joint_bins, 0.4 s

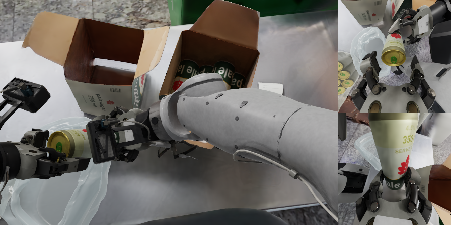R joints 61 -96 -65 -102 15 -27 -35, 377 125 262, 0 85 -52, 97 13 21, 58. L joints 98 22 -126 -124 -48 12 -59, 341 172 332, 23 -49 -84, -48 -81 34, 87. Camera 180 7 912, 35 -4 -94, -12 -99 0

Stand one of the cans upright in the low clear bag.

128 129 131 123 129 133 130 67 128 128 128 128 128 128 128 181
